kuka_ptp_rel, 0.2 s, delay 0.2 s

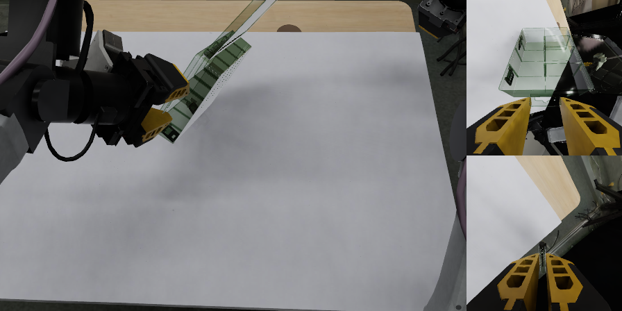R joints -9 139 139 -76 0 -60, 515 -308 120, 23 -3 -97, 76 -62 20, 7. L joints -9 77 62 -42 34 -55, 313 89 200, 37 -61 -69, 43 -55 72, 40. Camera -1 0 706, 43 2 -90, 1 -100 -1

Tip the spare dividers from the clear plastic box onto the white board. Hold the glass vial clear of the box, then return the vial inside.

R: GRIP(2.5)
L: PTP_REL {A1 3.90, A2 3.13, A3 3.59, A4 -5.08, A5 4.15, A6 -1.92}
L: GRIP(25.2)
